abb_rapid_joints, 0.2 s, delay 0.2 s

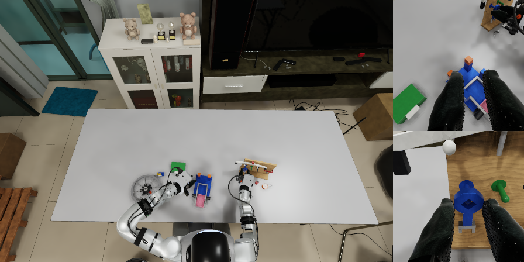R joints -1 -18 0 5 25 12 -15, 385 -242 80, 96 -21 -19, -22 -97 -4, 25. L joints -83 80 -80 -29 -98 29 2, 299 52 223, 52 -67 -53, -79 -61 0, 18. Camera 28 42 1169, 49 -1 -87, -1 -100 0
T_ROB_R: MoveAbsJ [-1.5,-18.2,0.2,5.3,24.5,12.1,-15.4], vmax, fine, tool0;
T_ROB_R: g_MoveTo 25.5;
T_ROB_L: MoveAbsJ [-82.6,80.2,-79.8,-29.1,-98.3,28.6,2.4], vmax, fine, tool0;
T_ROB_L: g_MoveTo 17.5;

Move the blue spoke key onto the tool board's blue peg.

T_ROB_R: MoveAbsJ [-3.9,-18.3,0.2,8.9,24.2,11.0,-14.7], vmax, fine, tool0;
T_ROB_R: g_MoveTo 0.0;
T_ROB_L: g_MoveTo 18.3;
